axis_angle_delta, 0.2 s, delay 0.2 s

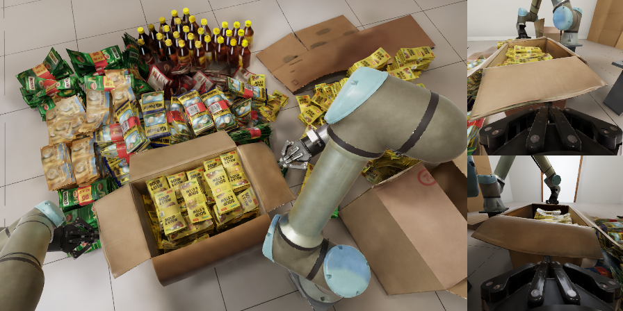R 365 -333 256, 6 92 -38, 100 -6 0, 0. L 446 279 261, -34 -81 -49, -92 38 0, 0. Camera 89 12 1247, 36 -21 -91, -51 -86 0

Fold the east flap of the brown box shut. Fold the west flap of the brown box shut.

right position: 0.1 0.6 7.5; rotation: -1.00 0.05 -0.05 5.0; gripper: 0.0
left position: -0.3 -1.2 8.0; rotation: 0.89 -0.38 0.27 6.4; gripper: 0.0
